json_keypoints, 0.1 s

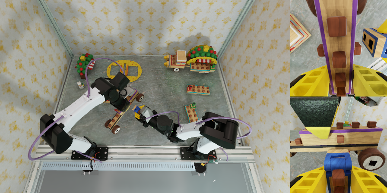R 197 31 152, 63 77 -12, 77 -59 23, 31. L 217 116 180, 14 -20 -97, -63 -78 7, 31. Camera -165 3 954, 49 -1 -87, 0 -100 1
{"right": {"points": [121.4, -60.7, 166.2, 177.1, 46.7, 146.1, 216.7, 16.2, 158.0]}, "left": {"points": [200.1, 139.5, 296.8, 200.6, 96.0, 182.0, 232.6, 135.8, 178.5]}}

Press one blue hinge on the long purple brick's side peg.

{"right": {"points": [129.0, -54.0, 174.7, 198.3, 44.2, 166.6, 213.3, 31.9, 171.4]}, "left": {"points": [200.0, 139.5, 296.5, 210.2, 108.2, 180.7, 222.7, 123.8, 179.3]}}
